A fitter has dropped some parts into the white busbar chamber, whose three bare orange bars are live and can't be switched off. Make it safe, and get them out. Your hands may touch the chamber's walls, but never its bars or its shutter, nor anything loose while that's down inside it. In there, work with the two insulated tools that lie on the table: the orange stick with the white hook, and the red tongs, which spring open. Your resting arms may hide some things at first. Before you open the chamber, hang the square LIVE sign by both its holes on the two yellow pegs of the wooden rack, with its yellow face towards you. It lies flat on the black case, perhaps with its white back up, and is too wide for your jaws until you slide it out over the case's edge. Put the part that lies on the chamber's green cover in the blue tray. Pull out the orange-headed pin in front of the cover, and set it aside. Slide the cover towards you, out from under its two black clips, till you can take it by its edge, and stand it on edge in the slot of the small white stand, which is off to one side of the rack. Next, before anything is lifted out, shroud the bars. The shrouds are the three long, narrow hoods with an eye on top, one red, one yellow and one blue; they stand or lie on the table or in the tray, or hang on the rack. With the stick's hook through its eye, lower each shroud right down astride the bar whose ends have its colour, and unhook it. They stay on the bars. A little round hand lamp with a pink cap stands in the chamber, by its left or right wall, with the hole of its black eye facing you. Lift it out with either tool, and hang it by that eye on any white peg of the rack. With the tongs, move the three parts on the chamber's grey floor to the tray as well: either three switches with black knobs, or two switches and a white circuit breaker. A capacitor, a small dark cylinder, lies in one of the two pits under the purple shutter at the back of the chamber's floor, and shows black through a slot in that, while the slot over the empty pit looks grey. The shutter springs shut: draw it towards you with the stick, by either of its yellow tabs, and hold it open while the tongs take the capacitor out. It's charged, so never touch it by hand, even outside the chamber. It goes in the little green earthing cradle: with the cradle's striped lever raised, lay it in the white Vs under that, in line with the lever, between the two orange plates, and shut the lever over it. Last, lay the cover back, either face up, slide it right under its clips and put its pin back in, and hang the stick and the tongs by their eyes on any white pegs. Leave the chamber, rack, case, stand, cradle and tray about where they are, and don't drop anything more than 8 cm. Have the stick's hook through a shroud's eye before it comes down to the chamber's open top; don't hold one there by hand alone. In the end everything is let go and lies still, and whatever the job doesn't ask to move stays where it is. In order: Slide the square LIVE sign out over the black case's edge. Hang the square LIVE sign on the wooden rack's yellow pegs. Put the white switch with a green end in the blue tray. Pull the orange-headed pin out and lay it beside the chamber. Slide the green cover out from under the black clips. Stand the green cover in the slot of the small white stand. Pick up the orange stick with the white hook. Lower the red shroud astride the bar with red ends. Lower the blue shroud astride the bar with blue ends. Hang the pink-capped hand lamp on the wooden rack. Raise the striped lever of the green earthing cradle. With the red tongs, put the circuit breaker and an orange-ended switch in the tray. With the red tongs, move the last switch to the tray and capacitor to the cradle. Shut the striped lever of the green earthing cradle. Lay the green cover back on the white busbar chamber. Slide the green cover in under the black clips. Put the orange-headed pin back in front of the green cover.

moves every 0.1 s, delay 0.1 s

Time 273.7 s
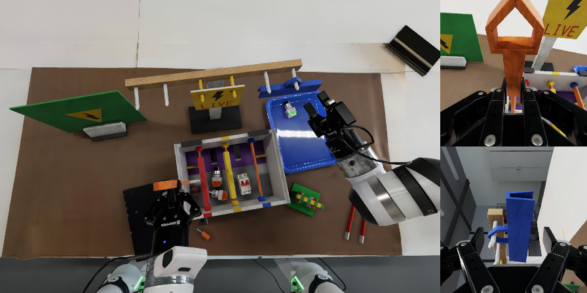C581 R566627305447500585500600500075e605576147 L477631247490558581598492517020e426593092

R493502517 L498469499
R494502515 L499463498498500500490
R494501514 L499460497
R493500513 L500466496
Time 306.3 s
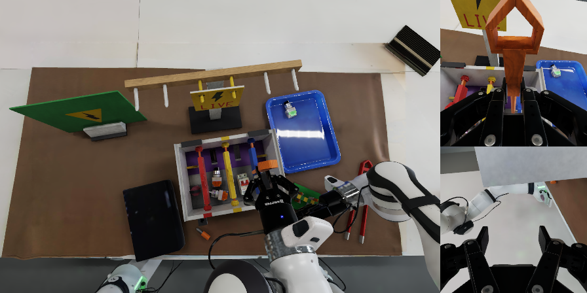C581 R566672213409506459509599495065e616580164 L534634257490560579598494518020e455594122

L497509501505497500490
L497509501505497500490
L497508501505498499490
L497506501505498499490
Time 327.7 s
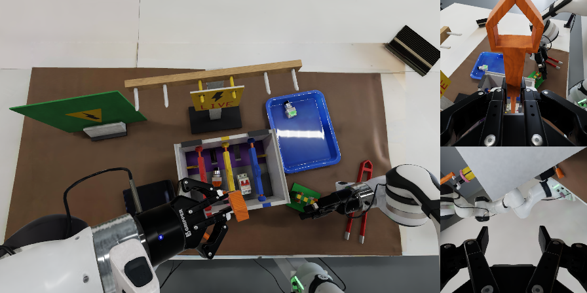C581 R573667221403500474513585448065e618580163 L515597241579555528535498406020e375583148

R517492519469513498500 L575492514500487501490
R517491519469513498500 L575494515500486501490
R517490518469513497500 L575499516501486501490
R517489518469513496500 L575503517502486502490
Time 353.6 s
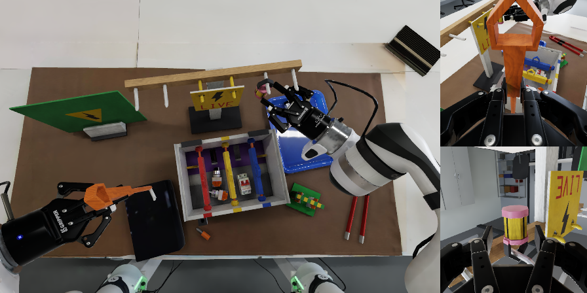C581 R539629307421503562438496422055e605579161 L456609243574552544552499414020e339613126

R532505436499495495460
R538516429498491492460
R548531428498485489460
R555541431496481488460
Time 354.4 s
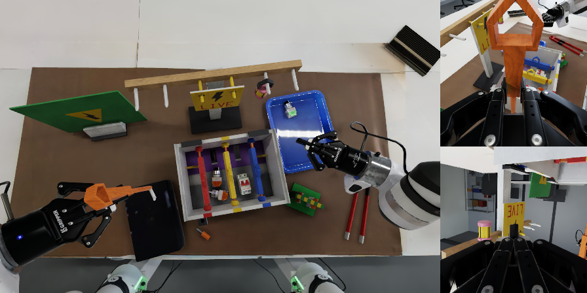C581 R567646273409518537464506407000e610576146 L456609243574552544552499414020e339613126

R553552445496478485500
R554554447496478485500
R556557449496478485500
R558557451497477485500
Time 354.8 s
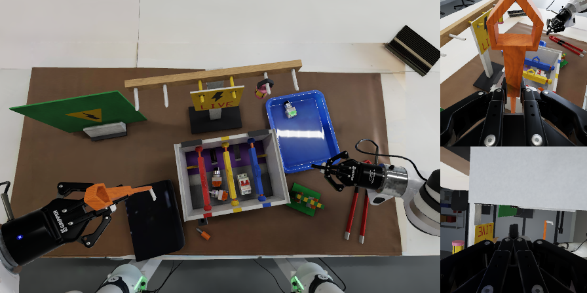C581 R582661255406532516486508401000e613576148 L456609243574552544552499414020e339613126

R560557453497477485500
R561556455496477485500
R563555455496477485500
R564555454496477485500
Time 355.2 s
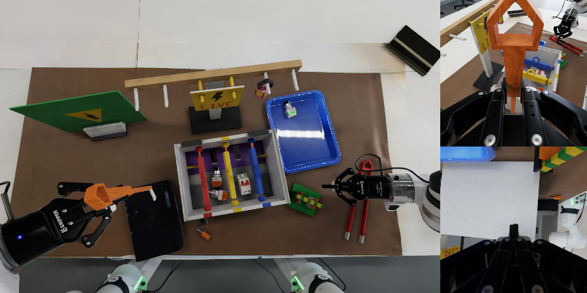C581 R596675241410543498506508400000e617577153 L456609243574552543552499414020e339613126

R560554457496478486500
R556553459496479487500
R539551471496485490500
R524549482497490492500
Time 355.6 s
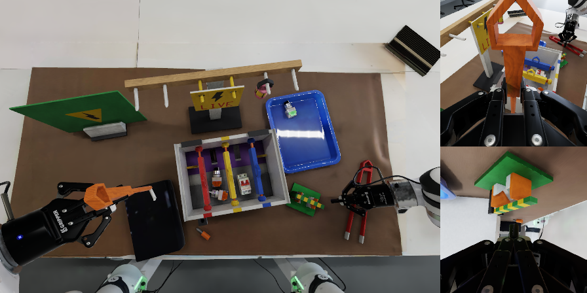C581 R611690227417553480527505404000e621579160 L456609243574552543552499414020e339613126

R512546491497494494500
R505544493498495494500
R498533492498496495500
R493523492498497495500
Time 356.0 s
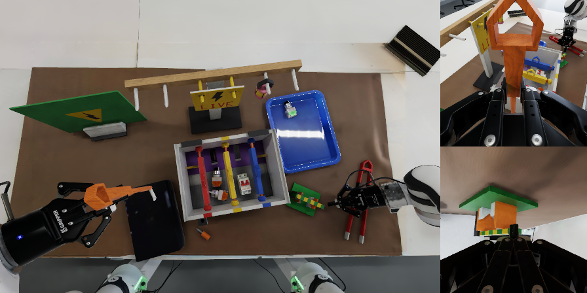C581 R612702223419553475532503405000e624582166 L456609243574552543552499414020e339613126

R490514493499498495500
R489509494499498495500
R488503495500499495500
R488499496500500495500
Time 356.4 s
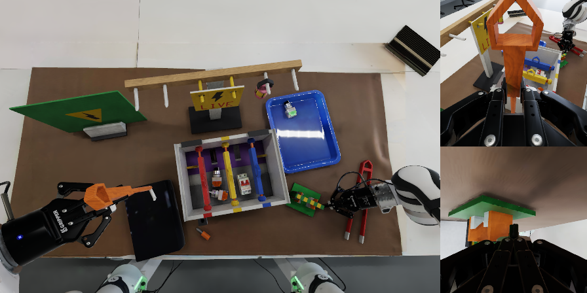C581 R609705221420553472534502406000e623582168 L456609243574552543552499414020e339613126

R492491498501501495500
R497484499501501495500
R499478501501502494500
R498473501500502495500
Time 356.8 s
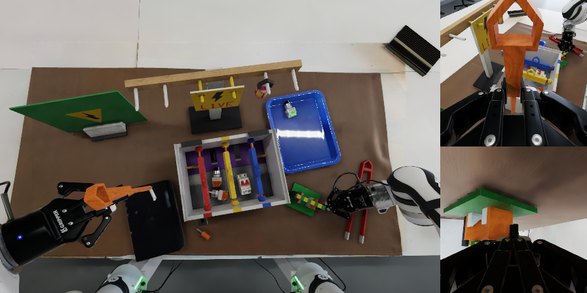C581 R606704220420553471535503407000e622581166 L456609243574552543552499414020e339613126

R494468502499502495500
R491465503498502495500
R488464505498502495500
R486464506498502495500
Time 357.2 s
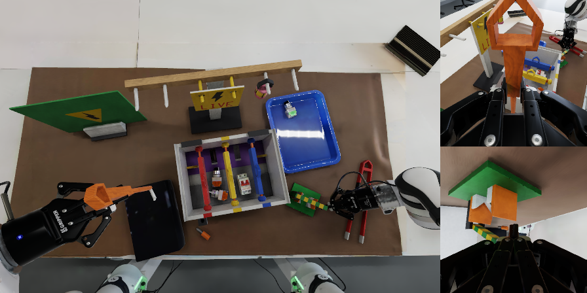C581 R604696221420554472535504407000e620579161 L456609243574552544552499414020e339613126

R484465508498502495500
R482467509498502495500
R480470511498502495500
R478472512498502495500
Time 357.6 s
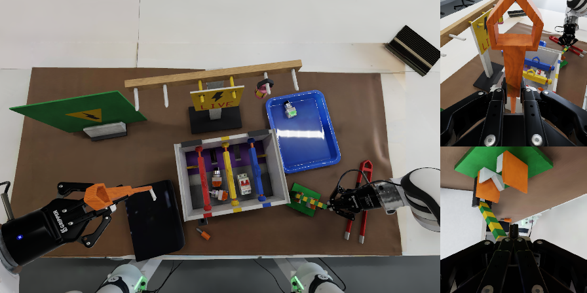C581 R597686224420554472535504406000e617577155 L456609243574552544552499414020e339613126

R476476514498502495500
R475479514498502495500
R474483515498502495500
R475487515498502495500
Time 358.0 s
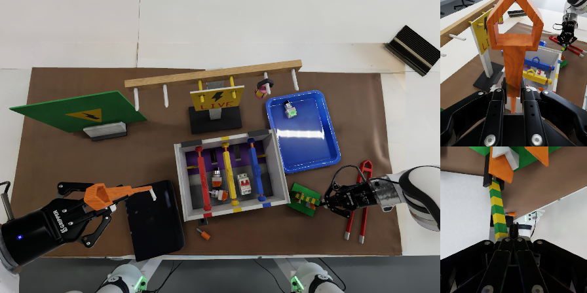C581 R590681226421554472535503407000e614577152 L456609243574552544552499414020e339613126

R479492514499502495500
R484495513499503495500
R489498512499503494500
R492498511499504494500
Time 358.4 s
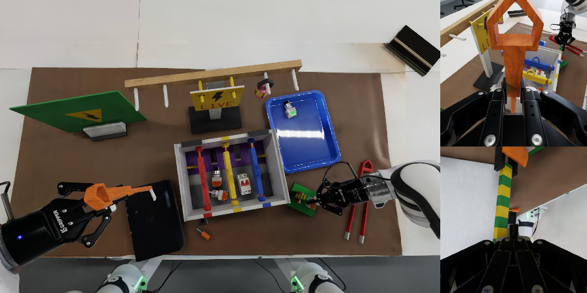C581 R582678229420553471536503407000e613577152 L456609243574552544552499414020e339613126

R496499510499503494500
R499498509499503495500
R511496512499503495500
R522495515499504495500
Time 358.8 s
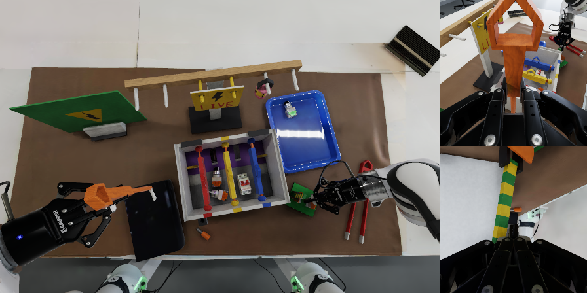C581 R580678229421553471536503407000e613577152 L456609243574552544552499414020e339613126

R531494517499503495500
R538494517498503495500
R537496514497501495500
R533499512496500495500
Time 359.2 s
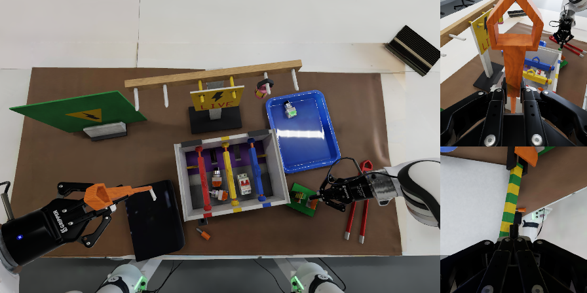C581 R585675233420554475533506406000e614577152 L456609243574552544552499414020e339613126

R525503509496499495500
R518505506496499495500
R515506504496499495500
R513506502496499495500
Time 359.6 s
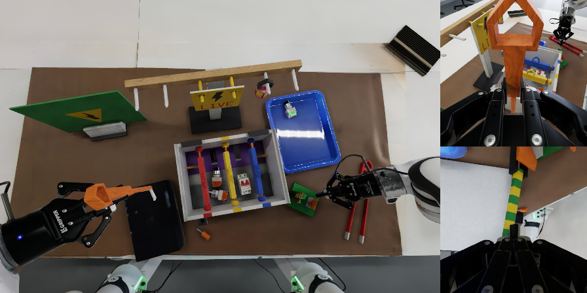C581 R589674235419554475532505406000e615577154 L456609243574552544552499414020e339613126

R513505502496499495500
R513505502496499495500
R511503503497499496500
R507502503497500497500
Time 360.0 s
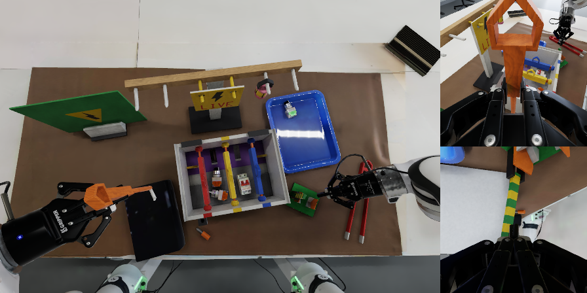C581 R591675235421556474533503406000e615577155 L456609243574552544552499414020e339613126

R503502502
hold
hold
hold
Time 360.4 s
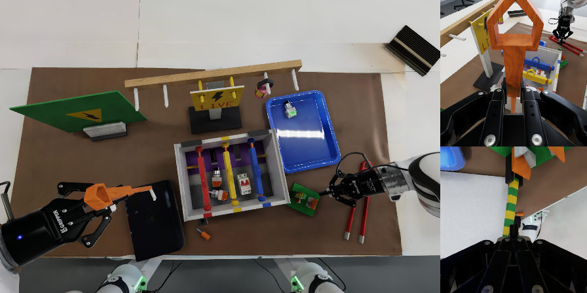C581 R593676236422556473533500406000e616578156 L456609243574552544552499414020e339613126

hold
hold
hold
R511504497501495499540
R522509495502489498540
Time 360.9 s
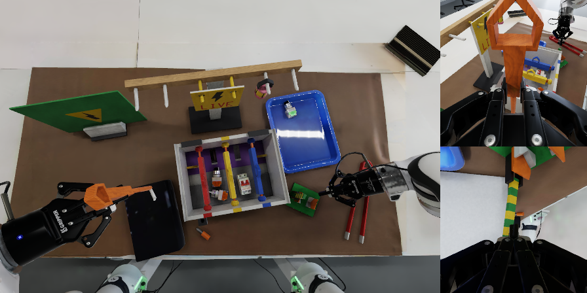C581 R593676235423557472534500406000e616578157 L456609243574552544552499414020e339613126

R540517493503481498540
R554525493504475499540
R563531494504471499540
R567535496504469500533
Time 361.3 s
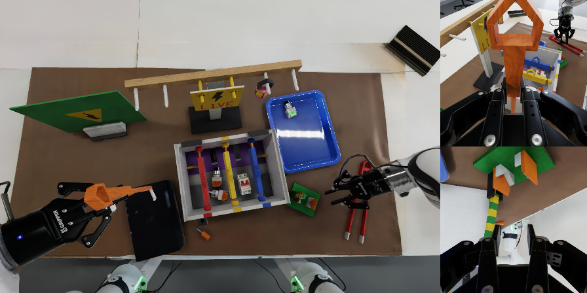C581 R605680231432562460550499414042e618579161 L456609243574552544552499414020e339613126

R567535497504468500521
R566534497504468499508
R565532496504468499500
R564530495504468499500
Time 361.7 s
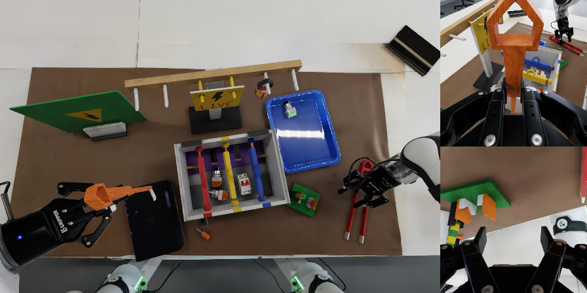C581 R626691228451566443575499434069e623584173 L456609243574552544552499414020e339613126

R559527495504470499500
R554525497504473499500
R543522499504478500500
R535519500504482501500
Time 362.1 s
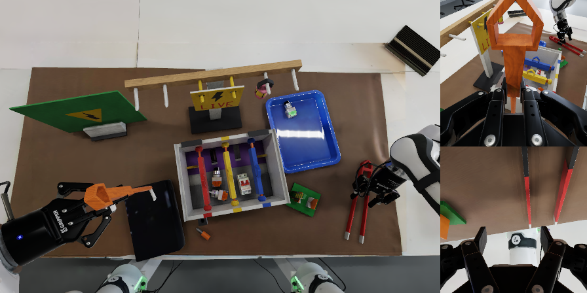C581 R644698226471568433591497458069e625588179 L456609243574552544552499414020e339613126

R526516501503486501500
R521513501503488501500
R515511502503491501500
R512510502503492501500
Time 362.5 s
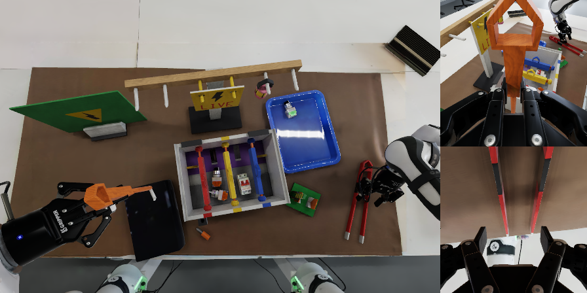C581 R653702225482570431596496471069e626589181 L456609243574552544552499414020e339613126

R508508502502494502500
R505507501502496502500
R503506501502497502500
R502506502502497502500
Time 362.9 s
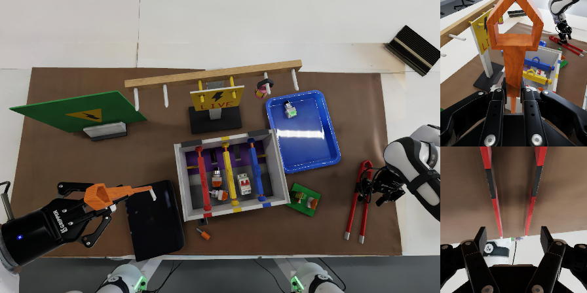C581 R654702225483570430596496473069e626589181 L456609243574552544552499414020e339613126

R502506502502497502500
R502506502502497502500
R501505501501497501500
R500504500
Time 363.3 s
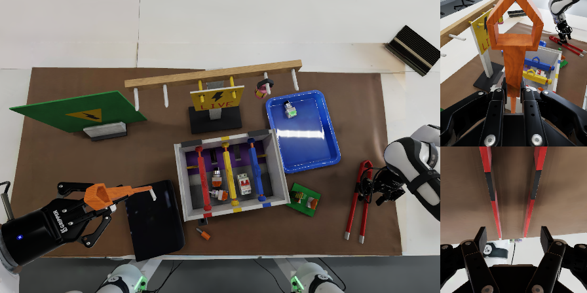C581 R655703225483571431597498475069e626590181 L456609243574552544552499414020e339613126

R499502499
hold
hold
hold
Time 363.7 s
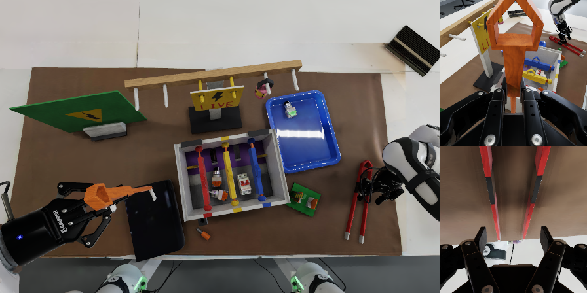C581 R655704226484571431597498476069e626590182 L456609243574552544552499414020e339613126

hold
hold
hold
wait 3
R499502500500501500510
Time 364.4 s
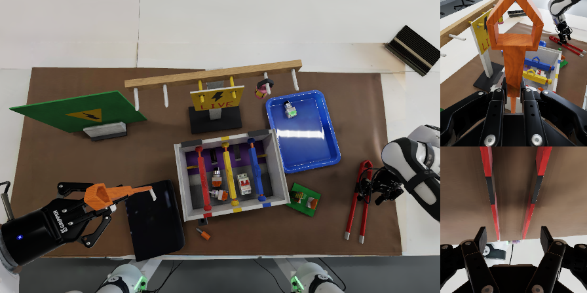C581 R655704225485570431597498476069e626590182 L456609243574552544552499414020e339613126

R499505500500501500510
R499506500500501500510
R499508500
R499510501
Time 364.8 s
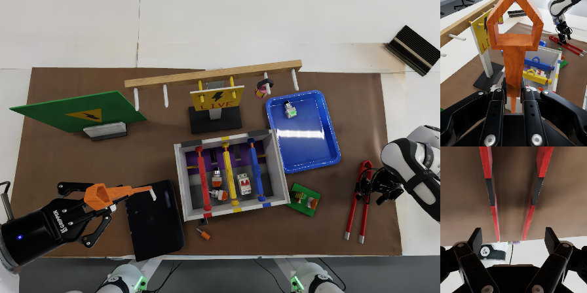C581 R655705225485571431597498476079e626590182 L456609243574552544552499414020e339613126

R499510501
R499511501
R499513502500501500500
R499512502
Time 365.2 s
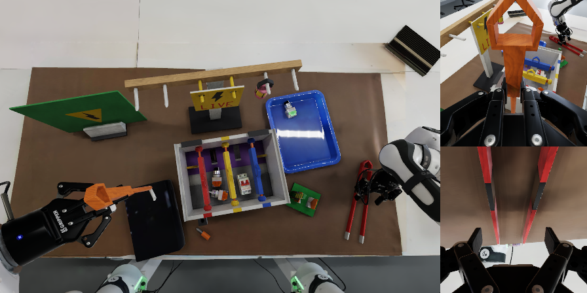C581 R655707225485571431597498477079e626590182 L456609243574552544552499414020e339613126

R499512502
R499512502
R499512503
R499513503
